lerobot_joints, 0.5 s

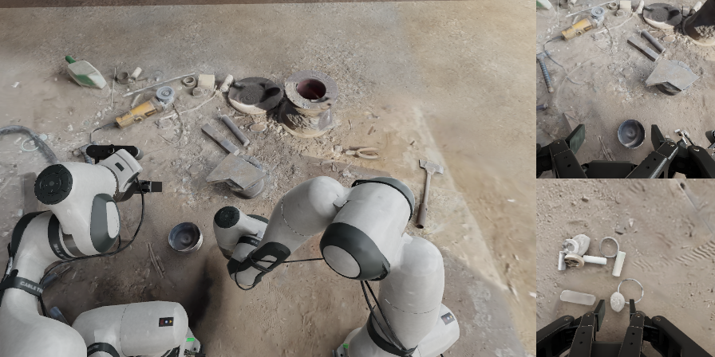R joints 25 24 29 -135 -22 155 133, 269 124 33, -3 3 -100, -88 -48 1, 37. L joints 7 -64 4 -163 -3 129 10, 355 356 400, 51 -1 -86, -1 -100 1, 89. Camera -95 -26 1170, 53 4 -85, 4 -100 -2
{"right_j1.pos": 25.1, "right_j2.pos": 23.5, "right_j3.pos": 29.1, "right_j4.pos": -135.5, "right_j5.pos": -21.8, "right_j6.pos": 155.1, "right_j7.pos": 132.5, "right_grip.pos": 41, "left_j1.pos": 7.2, "left_j2.pos": -64.1, "left_j3.pos": 3.5, "left_j4.pos": -163.5, "left_j5.pos": -2.7, "left_j6.pos": 129.2, "left_j7.pos": 10.3, "left_grip.pos": 100}

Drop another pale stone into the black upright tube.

{"right_j1.pos": 26.3, "right_j2.pos": 25.3, "right_j3.pos": 27.7, "right_j4.pos": -134.9, "right_j5.pos": -23.4, "right_j6.pos": 156.4, "right_j7.pos": 133.6, "right_grip.pos": 41, "left_j1.pos": 7.2, "left_j2.pos": -64.1, "left_j3.pos": 3.5, "left_j4.pos": -163.5, "left_j5.pos": -2.7, "left_j6.pos": 129.2, "left_j7.pos": 10.3, "left_grip.pos": 100}
